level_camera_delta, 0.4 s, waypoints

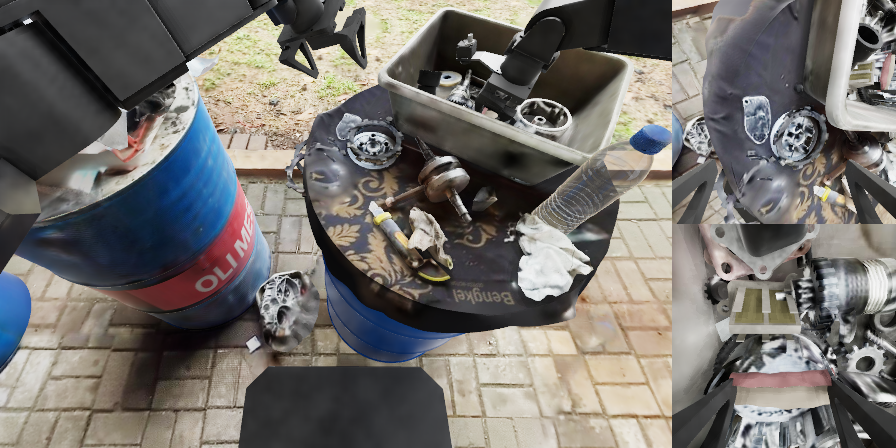R 286 389 464, -9 99 7, 55 -1 83, 71. L 1 309 493, 49 87 7, 82 -43 -39, 100. Base. Camera 448, 0 87 50, 100 0 0

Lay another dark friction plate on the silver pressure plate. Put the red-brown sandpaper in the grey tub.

R502507497499500499490 L499502500500500501501 B500500500
